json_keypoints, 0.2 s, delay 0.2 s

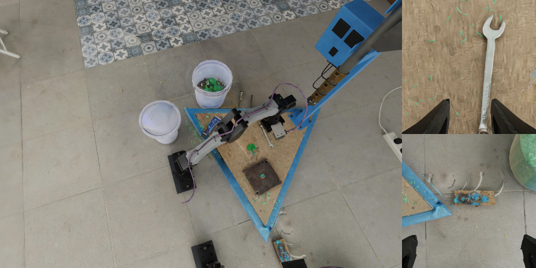R 277 -276 307, 49 -1 -87, -2 -100 0, 90. L 512 290 62, 14 -23 -96, -99 -9 -13, 35. Camera 27 7 1054, 11 35 -93, 96 -30 0
{"right": {"points": [218.0, -275.1, 411.5, 277.7, -221.2, 306.9, 275.4, -330.8, 306.6]}, "left": {"points": [495.1, 317.0, 177.4, 485.3, 287.1, 58.4, 539.4, 292.1, 65.3]}}

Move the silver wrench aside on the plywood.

{"left": {"points": [493.2, 314.0, 165.1, 478.9, 281.9, 47.3, 532.2, 286.2, 51.9]}}
